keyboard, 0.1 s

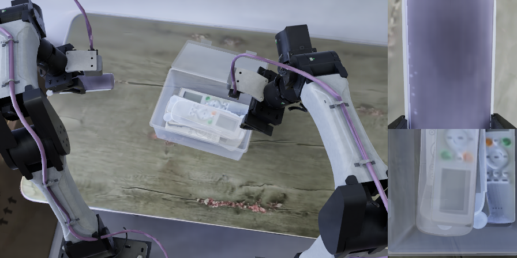R 125 758 341, -41 90 12, 29 1 96, 85. L -279 812 436, 31 95 2, 10 -1 -99, 42. Camera 949, 0 93 36, 100 0 0

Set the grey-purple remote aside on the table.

R> a11 f6 w2 l1 z4 L> f15 x15
